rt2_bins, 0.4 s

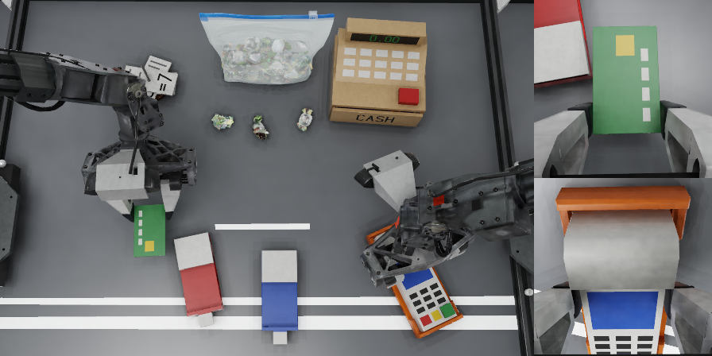R -55 -220 24, -18 -8 -98, 41 -91 0, 55. L 14 165 55, -58 -2 -81, -5 100 1, 45. Camera -158 -16 826, 28 1 -96, 0 -100 -1

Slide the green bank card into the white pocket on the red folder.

0 129 126 126 127 128 129 0 152 105 121 128 130 130 255
